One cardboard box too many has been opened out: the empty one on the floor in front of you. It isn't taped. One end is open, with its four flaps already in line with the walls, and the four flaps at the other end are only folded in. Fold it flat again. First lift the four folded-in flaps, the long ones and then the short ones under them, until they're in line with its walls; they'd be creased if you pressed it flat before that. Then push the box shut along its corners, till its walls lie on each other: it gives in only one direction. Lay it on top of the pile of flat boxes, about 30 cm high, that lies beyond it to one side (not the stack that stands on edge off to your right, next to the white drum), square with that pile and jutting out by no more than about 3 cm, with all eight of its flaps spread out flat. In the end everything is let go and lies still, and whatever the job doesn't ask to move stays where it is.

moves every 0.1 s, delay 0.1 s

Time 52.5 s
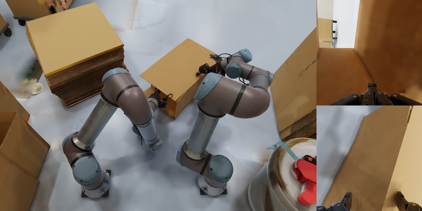C554 R564754485437576516426435519076 L502777483526539588489592462001

L477498496
L477498498
L476499499
L475499501
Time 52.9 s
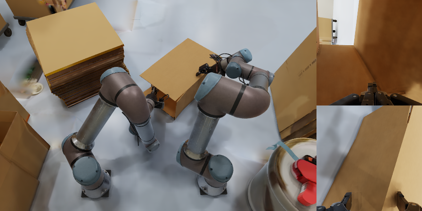C554 R564754485437576516426435519076 L496777482526539588489592462001

L475499501
L476499502
L478498503
L479498504
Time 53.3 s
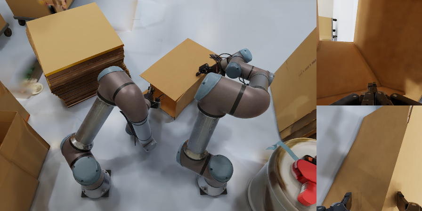C554 R564754485437576516426435519076 L491777482526539588489592462001

L481498504
L483498504
L484499504
L486499504
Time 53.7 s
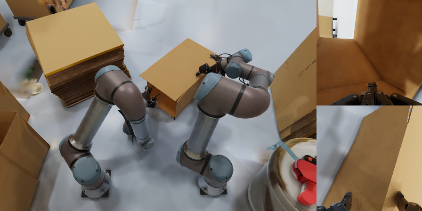C554 R564754485437576516426435519076 L487777483526539588489592462001

L487499504
L488499504
L490499503
L491499503
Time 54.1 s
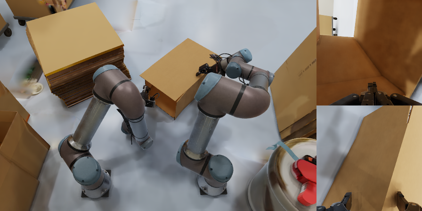C554 R564754485437576516426435519076 L484777484526539588489592462001

L492499503
L493499503
L493499503
L494499503
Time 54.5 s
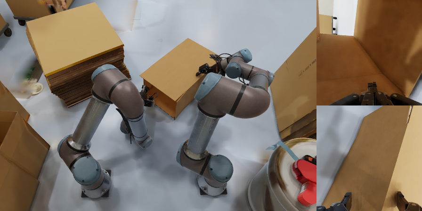C554 R564754485437576516426435519076 L482777485526539588489592462001

L494499503
L495499503
L495499503
L495499503
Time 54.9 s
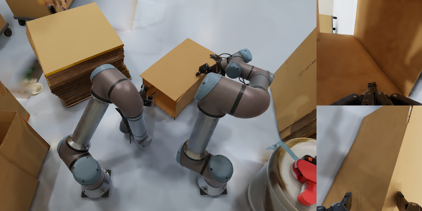C554 R564754485437576516426435519076 L481777486526539588489592462001

L495499503
L495500503
L495500502
L495500502
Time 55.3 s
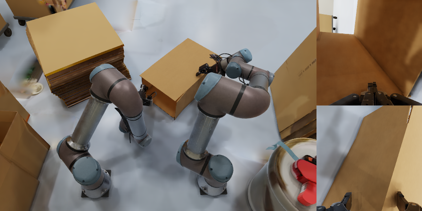C554 R564754485437576516426435519076 L480776486526539588489592462001

L495500502
L496500502
L496500502
L497500502
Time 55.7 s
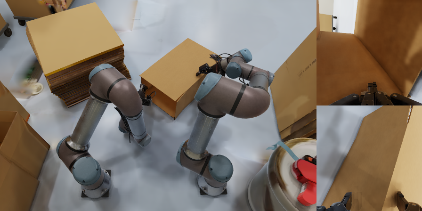C554 R564754485437576516426435519076 L479776487526539588489592462001

L497500501
L498500501
L498500501
hold
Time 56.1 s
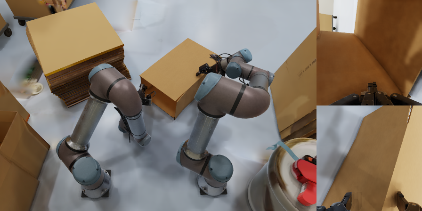C554 R564754485437576516426435519076 L478777487526539588489592462001

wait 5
L499498494
L498496488
L496494483
L496492480
L495491478
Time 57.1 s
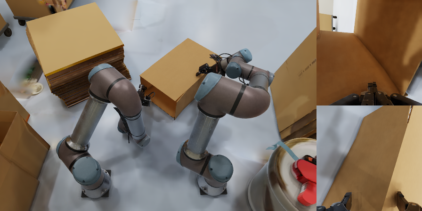C554 R564754485437576516426435519076 L478776485526539588489592462001

L495491477
L495491477
L496491479
R504502497 L494489482
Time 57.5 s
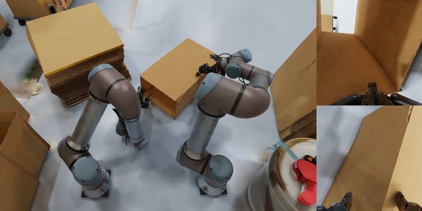C554 R564754485437576516426435519076 L476774480526539588489592462001

R506502494500501501500 L492486485
R509502491 L490484487
R512502489500501502500 L488482488
R513502487 L488482489
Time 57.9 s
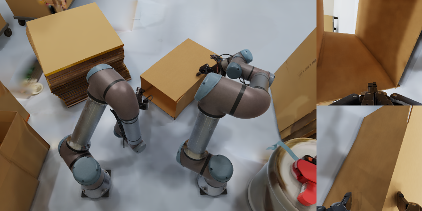C554 R565754484437576517427435519076 L474771476526539588489592462001

R514503487500501502500 L487482489
R514503487 L487481489
R511502489 L490485491
R511503490501502502500 L489484494
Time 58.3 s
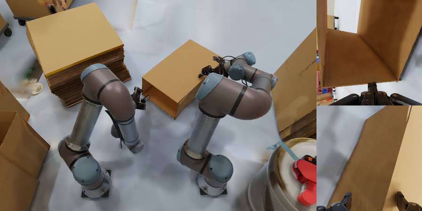C554 R568755481436575517428434519076 L471767474526539588489592463001

R510503490501502503500 L488484496
R510504489501503504500 L487482498
R510504489501503505500 L486481499
R511505489501503505500 L485480500
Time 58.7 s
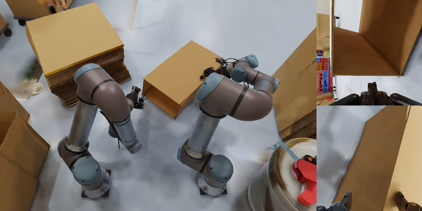C554 R570755479434573519430432520076 L469763472526539588489592463001

R511505489501503505500 L485480501500501500500
R511505489501502505500 L485480501
R510505490501502504500 L486482501
R510505490501502505500 L486482500
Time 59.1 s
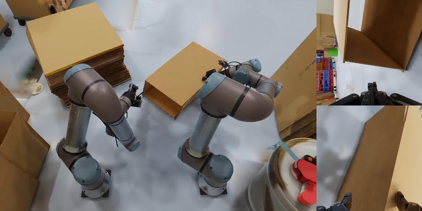C554 R572756477432570522433428521076 L465759473526539588489592463001

R510506489502502505500 L486482500
R510507489502503505500 L486481500
R511507489502503506500 L486480500
R511508488502503506500 L485480500
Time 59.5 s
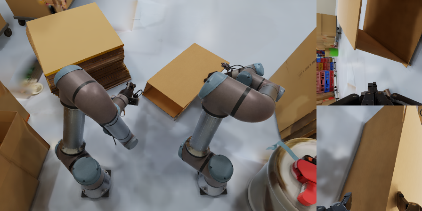C554 R574757474429567524437425521076 L462754473527539588489592463001

R511508488502503506500 L485480500
R511508488502502506500 L485480501
R509507490502502505500 L486482501
R509508490502502506500 L486482501
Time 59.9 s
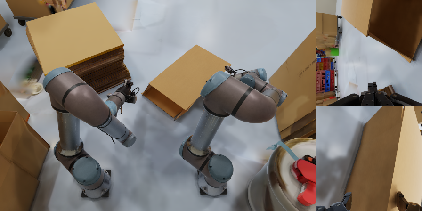C554 R577759472427563527441422521076 L458750473527539588489592463001

R508508490502503506500 L486482500500501500500
R509509491502503507500 L486481500
R509509491502503507500 L486480501
R509509491503503507500 L486479501
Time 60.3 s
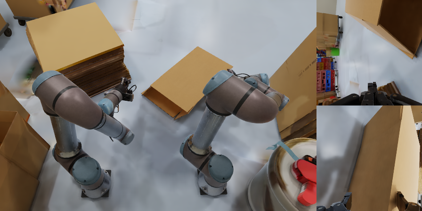C554 R578761469424558529445419521076 L455746473527539588489592463001

R509509491503503507500 L485479501
R509510491503503507500 L485479501
R508509492503503506500 L487481500
R507507493503503506471 L487481500
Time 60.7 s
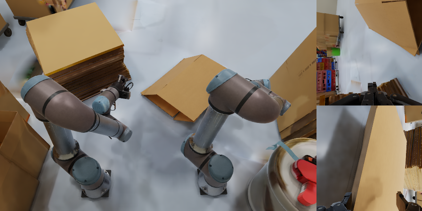C554 R580763467422553532451415520076 L451741474527539588489592463001

R507504493503503507471 L487481500
R506503494503504507471 L486481500
R506502494503504507490 L486480501
R505501495503504507486 L485480501500501500500
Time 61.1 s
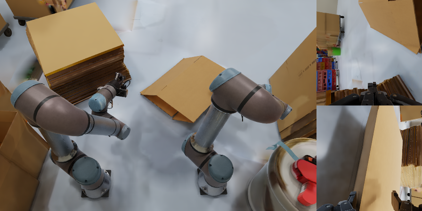C554 R582765466420548535456412519054 L448736474527539588489592463001

R505501495503504508500 L485479501
R505501495504503508500 L485479500
R505501496503503507500 L487481500
R503500497503502506460 L487481500
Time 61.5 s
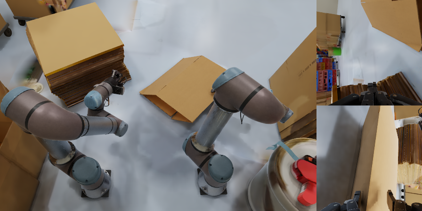C554 R583765465418542539462409518047 L445732474528539588488592463001

R502500498502502505460 L487481499501501500500
R501499499501501505460 L487480499
R500499500500501505490 L486479499
R500499501500501505466 L486479499
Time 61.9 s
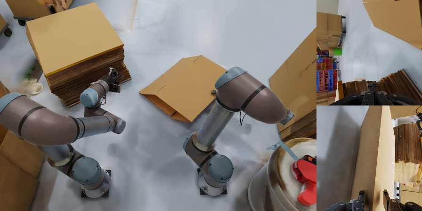C554 R583765464417537541467407517026 L442727474528539588488592463001

R500498501500501505481 L486479499
R500498501500501504491 L486479499501500499500
R500498501500501504492 L487481499
R500498501500500504493 L488481498502501499500
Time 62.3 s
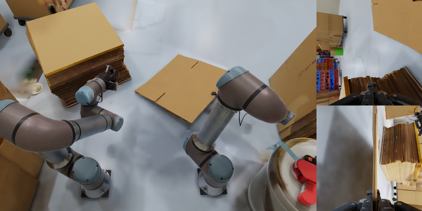C554 R582765464415534541471406517007 L438722474529538588488592464001

R500498501500500504493 L488480498
R500498501500500504493 L488479497
R499498501500501504493 L487479497
R499499501500501504493 L487478497502501499500
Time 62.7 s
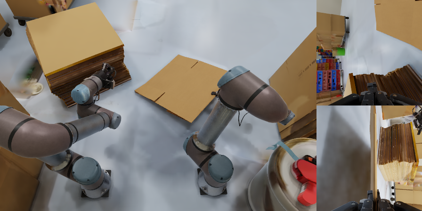C554 R582765464414531541474405518006 L435718473530537588488593465001

R499499501500501505494 L487478496
R500498502500501505494 L487478496
R500498502500501504494 L488481497
R501498501500500503494 L488481496502501500500
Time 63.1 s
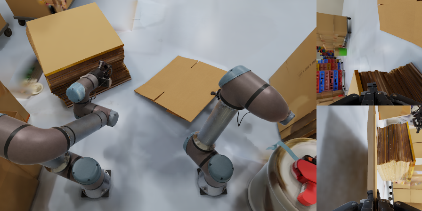C554 R581764464413528542478404518005 L432713472530536588489593466001

L488480496
L488479495503501499500
L488478495503501499500
L488478495503501499500
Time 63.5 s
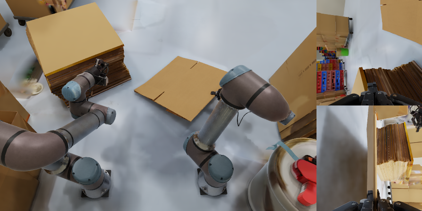C554 R581764465413526542480404518005 L429708472531534589489594468001

L488478495503501499500
L488479495
L489480495
L490482495502500499500
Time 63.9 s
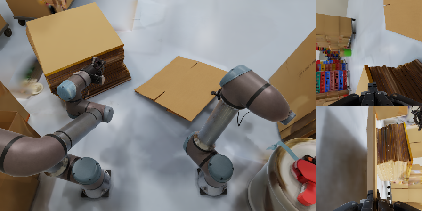C554 R582764465413526542480404518005 L426703470532532589489595470001

L491483495
L492484495502501499500
L493485495502501499500
L493486495
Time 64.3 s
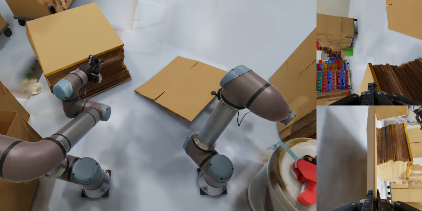C554 R582764465413526542480404518005 L424699469532531590490595471001

L494487496502501499500
L494489496
L495490496
L495491497502500499500
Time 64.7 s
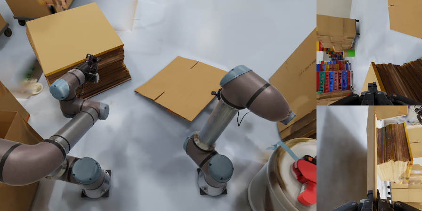C554 R582764465413526542480404518005 L423696468533529590490596473001

L496491497
L496492497
L497492498
L497493498
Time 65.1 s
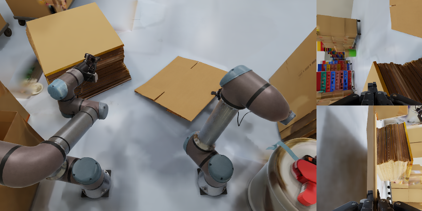C554 R582764465413526542480404518005 L421695468533528590491596474001

L498494498
L498495498501501500500
L498495498
L498495498
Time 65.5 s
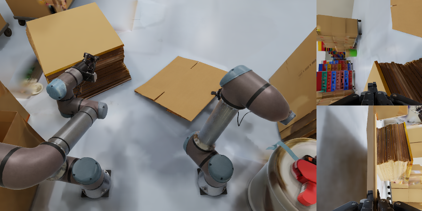C554 R582764465413526542480404518005 L421693467534527590491596474001

L498495498
L498495498
L498495499
L498496499501500500500
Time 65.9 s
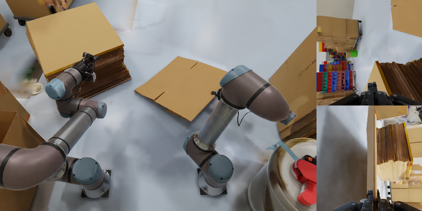C554 R582764465413526542480404518005 L420692467534527590491596475001

L498496499
L498496498
L498495498
L499495498
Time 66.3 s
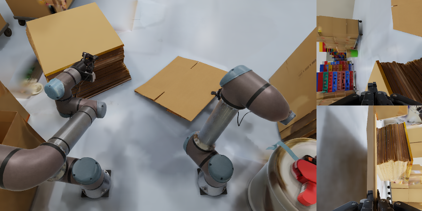C554 R582764465413526542480404518005 L420692467534526590491596475001

L499496499
L499498499
hold
hold
